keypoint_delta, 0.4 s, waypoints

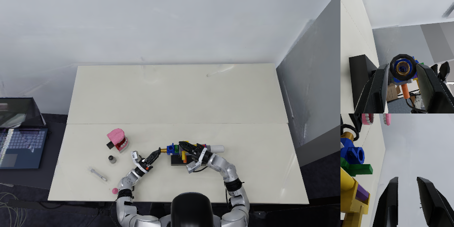R 36 940 332, -87 7 49, -9 -100 0, 22. L -70 1055 334, 69 -24 68, -9 -96 -25, 33. Camera 1138, -1 89 45, 100 1 0

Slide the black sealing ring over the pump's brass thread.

R500500500500496500501505500 L511499499502532510496469493
